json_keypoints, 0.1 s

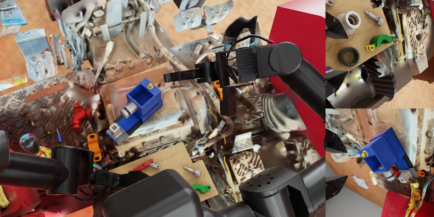R 474 -215 330, 51 62 -59, -21 76 61, 42. L 186 -51 125, -32 -61 -72, -89 46 1, 61. Camera 7 4 1167, 41 -16 -90, -38 -93 0
{"right": {"points": [412.2, -290.1, 400.5, 480.6, -238.9, 310.7, 467.2, -191.7, 348.9]}, "left": {"points": [224.9, 22.3, 211.8, 150.4, -32.5, 125.3, 222.4, -69.7, 124.7]}}

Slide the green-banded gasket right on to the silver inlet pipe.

{"right": {"points": [412.3, -290.2, 400.5, 480.6, -238.8, 310.9, 467.4, -192.0, 348.7]}, "left": {"points": [222.8, 19.8, 205.8, 147.1, -34.1, 120.0, 217.3, -72.7, 119.6]}}
